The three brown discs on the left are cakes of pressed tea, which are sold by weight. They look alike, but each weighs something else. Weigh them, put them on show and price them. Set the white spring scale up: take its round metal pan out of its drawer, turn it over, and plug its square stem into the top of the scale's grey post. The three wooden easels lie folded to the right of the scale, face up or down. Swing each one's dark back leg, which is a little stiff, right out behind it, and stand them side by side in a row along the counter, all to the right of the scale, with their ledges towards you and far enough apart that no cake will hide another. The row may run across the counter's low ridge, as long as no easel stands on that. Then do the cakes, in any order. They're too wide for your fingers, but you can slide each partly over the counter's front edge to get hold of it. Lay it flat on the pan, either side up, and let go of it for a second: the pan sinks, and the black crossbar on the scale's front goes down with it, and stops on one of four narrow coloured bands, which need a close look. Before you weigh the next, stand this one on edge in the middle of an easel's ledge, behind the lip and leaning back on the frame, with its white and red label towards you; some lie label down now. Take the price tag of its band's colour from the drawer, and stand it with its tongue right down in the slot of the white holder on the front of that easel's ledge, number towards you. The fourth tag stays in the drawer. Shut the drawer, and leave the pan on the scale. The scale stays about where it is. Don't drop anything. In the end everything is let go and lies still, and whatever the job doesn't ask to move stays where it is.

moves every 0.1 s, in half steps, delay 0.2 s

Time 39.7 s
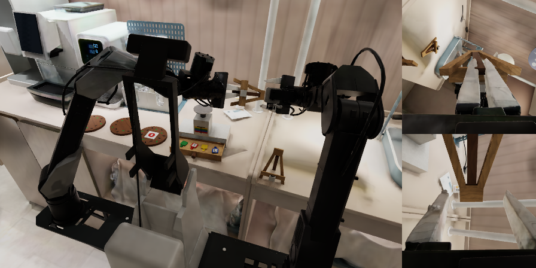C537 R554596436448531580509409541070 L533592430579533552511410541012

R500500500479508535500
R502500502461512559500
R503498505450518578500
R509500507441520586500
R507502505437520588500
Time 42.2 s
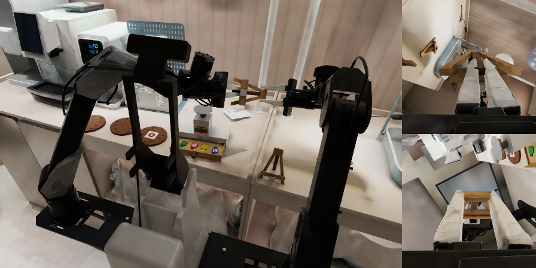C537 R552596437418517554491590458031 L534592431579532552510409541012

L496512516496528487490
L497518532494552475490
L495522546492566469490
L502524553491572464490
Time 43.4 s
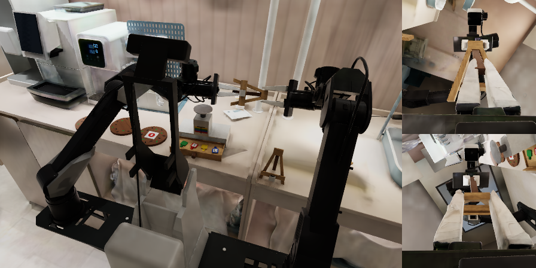C537 R554597438419518556491590458032 L536599444598501480510410542012

hold
hold
L500502498500500500524
L500502498500500500524
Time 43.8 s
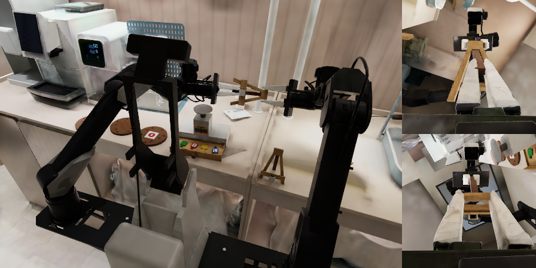C537 R553597438419517555491590458032 L536598444598501479510410542012

L502500502500498500518
hold
hold
hold
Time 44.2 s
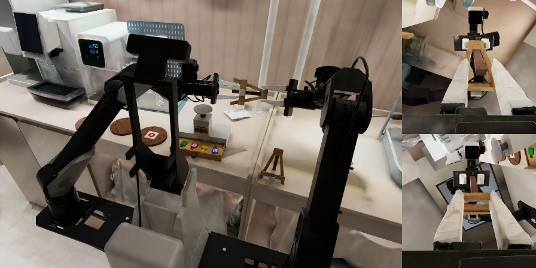C537 R553597437418517555491590458032 L536598443598501478510410542033

hold
L482502512
L467504521
L456506528
L455500530
R521504493504506484490 L471496516
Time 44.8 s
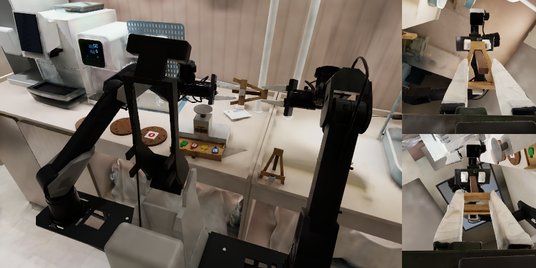C537 R553597437418517555491590458032 L533600445598501478511410542033

R541508484509514469490 L487496506
R587518472510516445490 L496496499
R618530467513514423490 L498496498
R637548463506508418490 L500494498
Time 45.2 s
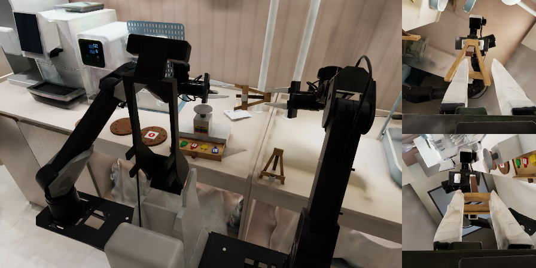C537 R558599436425528560505593463031 L528601449598501480510410542033

R635560459504500420490 L500494498
R627568450499494421490 L498496500
R618578438494492418490
R599580415484492419490
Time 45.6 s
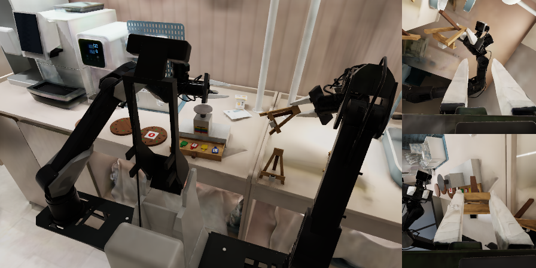C537 R584609428454560565557577470031 L528600449598501479510410542033

R581576399480492418490
R544558381470498425490
R513548367463506434490
R489546411475504462490
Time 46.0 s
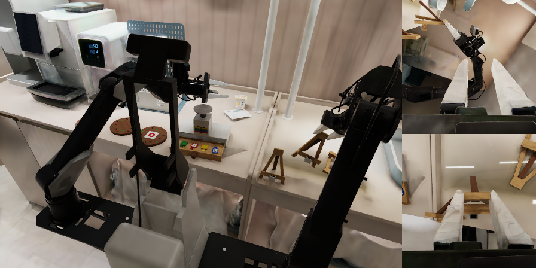C537 R604625412494584554590527467031 L528600449598501479510410542033

R483552461490500486490
R493540491
R495520493
hold
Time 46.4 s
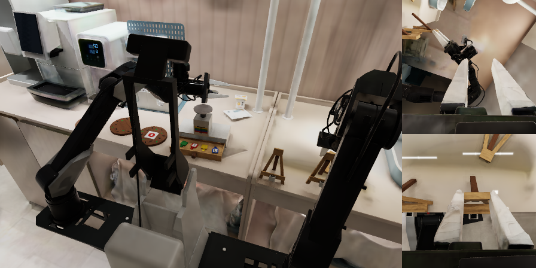C537 R605634397517589542593500463031 L528600449598501479510410542033

R502496502
R500498502
hold
hold
hold
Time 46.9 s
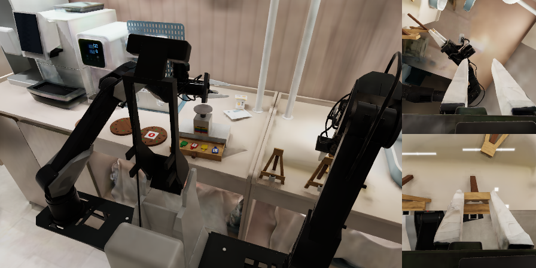C537 R604636396516590541593500463031 L528600449598501479510410542033

hold
R500512500
R500524500498500502490
R498530498
R499532496
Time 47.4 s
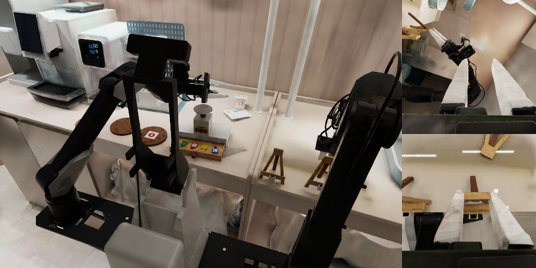C537 R604636397517589542593500463031 L528600449598501479510410542033

R499520496
R498510498
R500504498500500502522
R500504498500500502522
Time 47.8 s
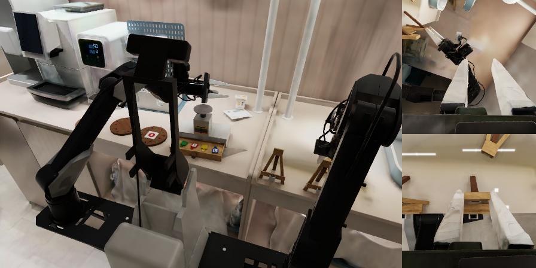C537 R604639397516590541593500463031 L528600449598501479510410542033

R500504498500500502516
R498504498
R500504498
R500504498
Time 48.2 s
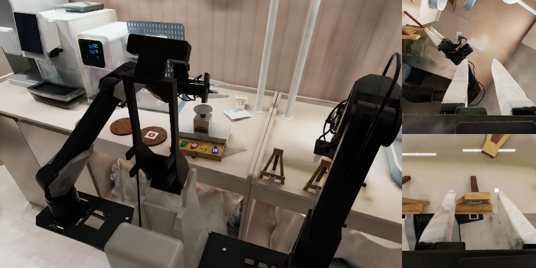C537 R604640397516590541593500463052 L528600449598501479510410542033

hold
R497480492
R494458483
R519440511493520503500
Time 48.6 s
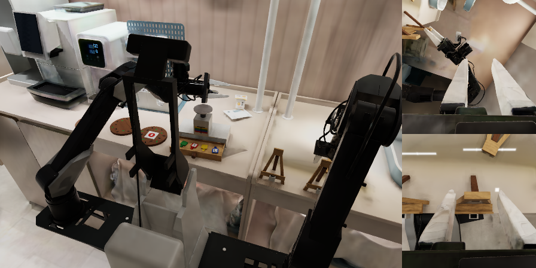C537 R604640396515590541593501463052 L528600449598501479510410542033

R548430547487540506500
R562496574485544508500
R560564575482542510500
R546614557482534512500
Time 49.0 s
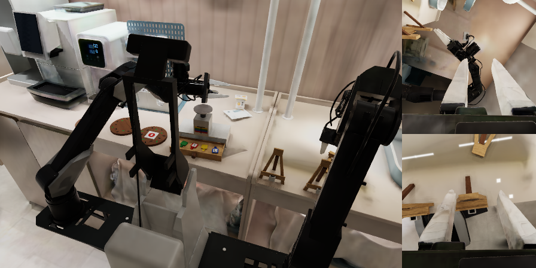C537 R609631400519592533585502447052 L528600449598501479510410542033

R534624543486526510500
R522592527491516505500
R517560523496510501500
R510524514
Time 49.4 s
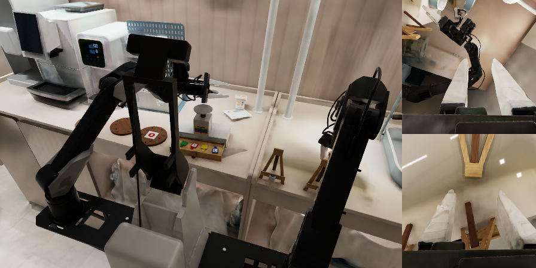C537 R617651409517597518571501429052 L528600449598501479510410542033

R507506509
R501498504
R501494504
R502496502
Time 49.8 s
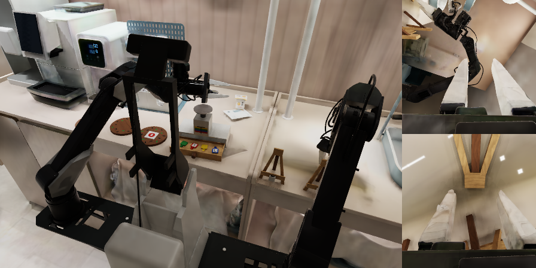C537 R619657411517597516569500427052 L528600449598501479510410542033

R502496502
R500496502
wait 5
R503516505
R505534507
R507544507
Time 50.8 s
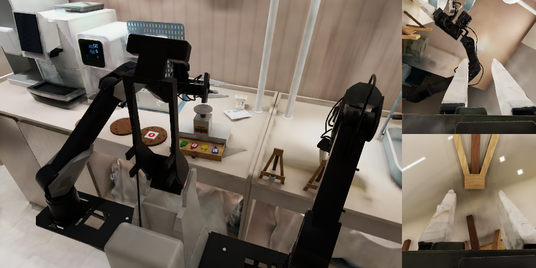C537 R619656411517597517568500427052 L528600449598501479510410542033

R506552503
R502534498498500502469
R500516498498500502469
R499506496498500502480
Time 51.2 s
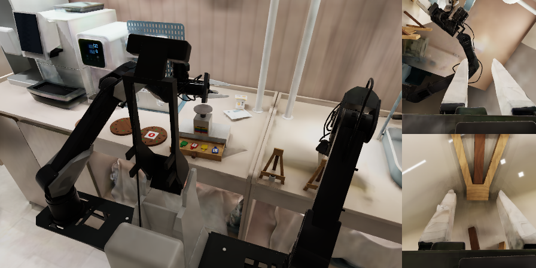C537 R620663413518597518568500427047 L528600449598501479510410542033

R500504498500500500491
R500502498500500500491
R498504498500500500491
R498480498 L503496492501490504500
R498456498 L506494485503478508500
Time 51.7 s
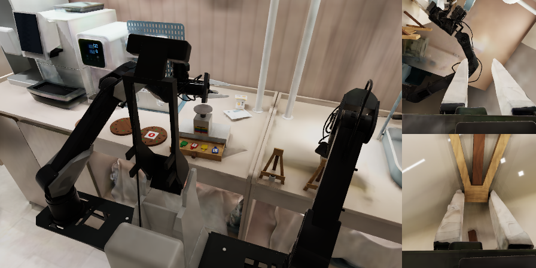C537 R620664413518597517568500427031 L528600449598501479510410542033

R471416508505474480490 L509486463505462519500
R446390522514446462490 L514482445508450525500
R407382529518424448490 L514476431508442529500
R395392527519416440490 L513474427508440529500
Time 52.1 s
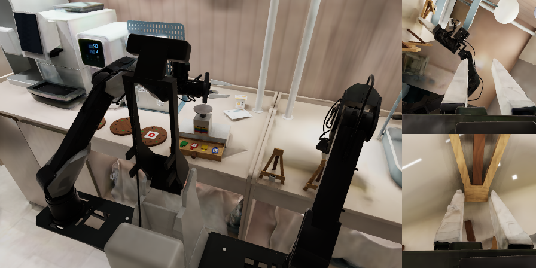C537 R618655413524595520576495435031 L529599447599510502508409540033

R390400520517414440490 L513478427508444529500
R390402518517414440490 L514480431508448529500
R394398521519414440490 L514484447505462521500
R394398521521414440490 L514486458504476513500
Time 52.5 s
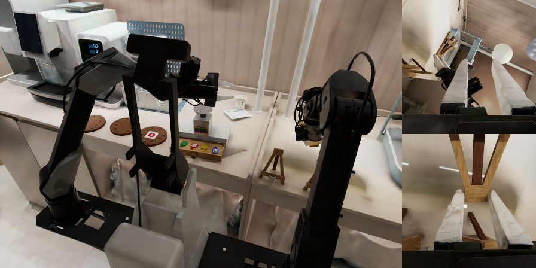C537 R599633419539578549592463485031 L530595437584528546510408539033

R394396521521416442490 L507496481501488506500
R392396521521416442490 L505502491
R396398523520418444490 L502510498
R402402522518420446490 L502508498
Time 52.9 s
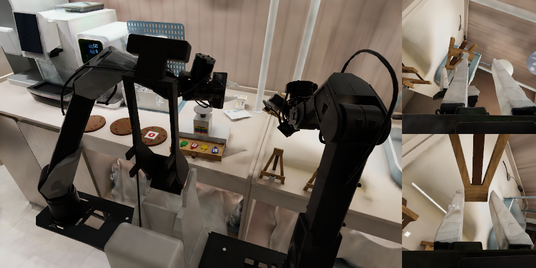C537 R579614424528555579562427529031 L532592431574533559510408538033

R427424516514440460490 L500508498
R450440511512460473490 L500508498
R475468504506482489490 L500506498
R492488503502494498490
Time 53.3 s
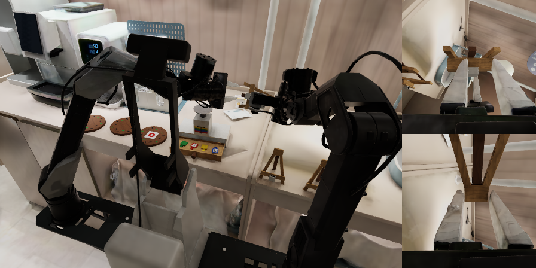C537 R562598428501541591515410540031 L532592431574533558510408539033

R498494502
R498496500
R500496500
hold
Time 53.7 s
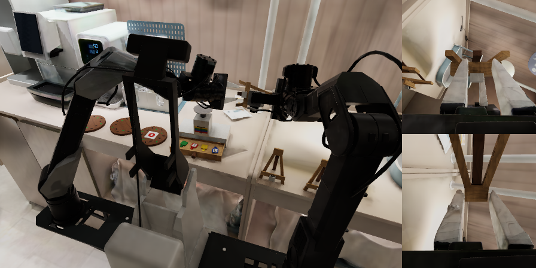C537 R560595428498539592510409540031 L532593431574534558511408539033

L513506510
L526512518
L531516525502500502500
L531516525
L517508519500500502472
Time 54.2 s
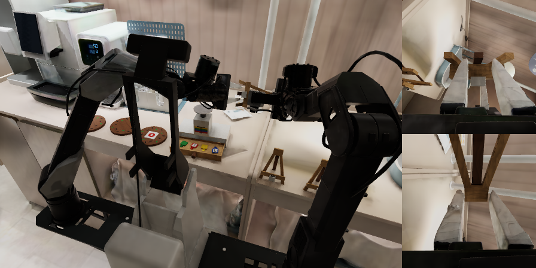C537 R560595428497539592510409539031 L535594432574534558511408539033

L504502511500500500472
L499498506500500500484
R500496502 L499496504500500500495
L499496504500500498495
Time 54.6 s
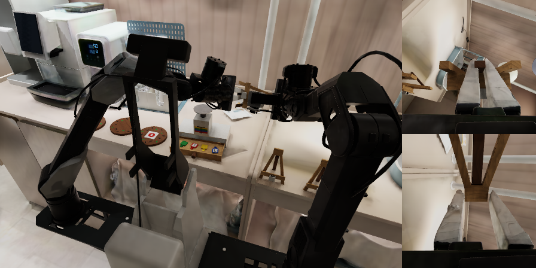C537 R560596428497540592510409540031 L538596434573534559512409539012

L497498504500500500495
R500498502502500500540 L497498504
R500498500500500500540 L499496504
R500504498498500500529
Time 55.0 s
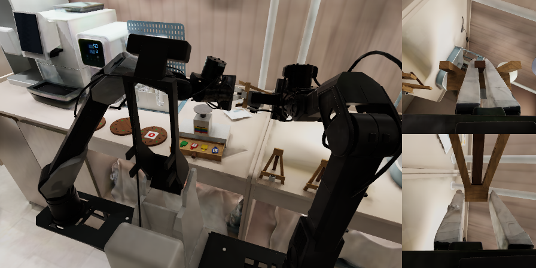C537 R560595428497539592510409539036 L538596434573534558512409539011

R500504498498500500510
R500506498
R500506498
R500506500
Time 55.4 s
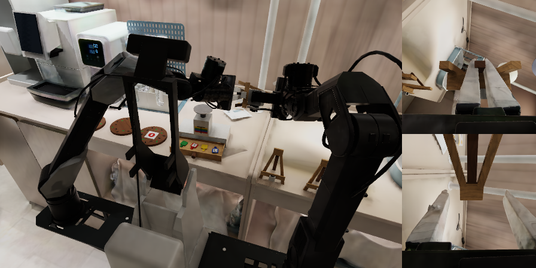C537 R560594428497538592510408538070 L538596435573535559512409539011

R500504500499506520500
R500502500498512538500
R502502500496520568500
R504502503495526592500
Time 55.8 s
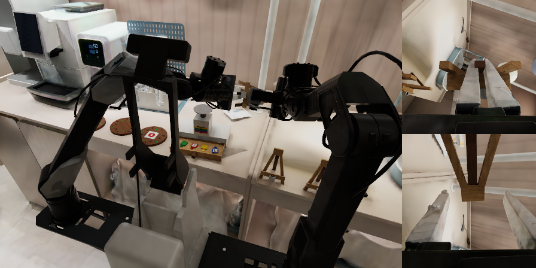C537 R559595428496539592520410539070 L538596435573535559512409539011

R506500503493528602500
R506502503491528606500
R506506503484528607500
R506506503481528604500 L500500498
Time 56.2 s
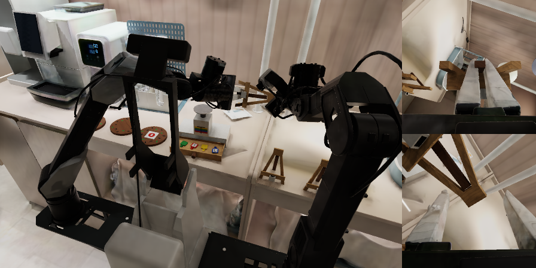C537 R559594428486537592577446533070 L538596435573535559512409539011

R505504505479528604500
R505502505477528604500
R505500507475528603500
R505500507473526603500
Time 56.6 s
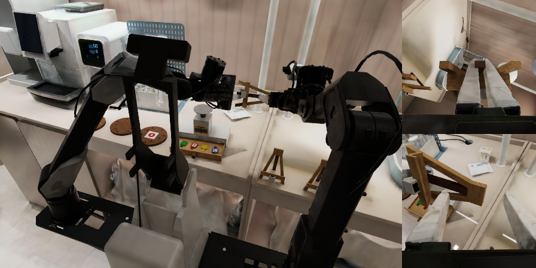C537 R559595428476536590596523517070 L538596435573535559512409539011

R503500505469524603500
R505502505467524602500
R505500505464524598500
R503504505462522594500
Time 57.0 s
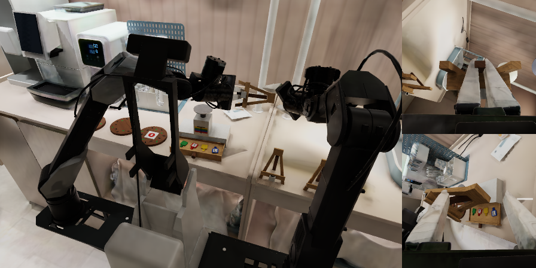C537 R559595429465533588553584489070 L538596435573535559512409539011

R503502505472516569500
R503502505479510545500
R504500503491504523460
R502500502497502506460
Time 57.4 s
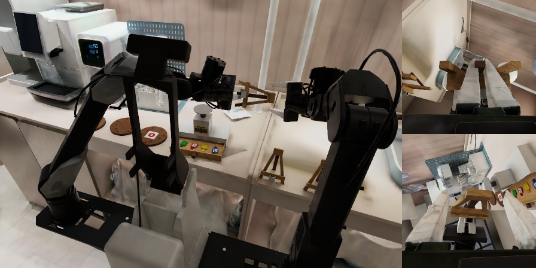C537 R559595429458531585496593464070 L538596435573535559512409539011

R502500502500500500464
R500500502500500500483
R502498502500500500490
R502498502500500500491
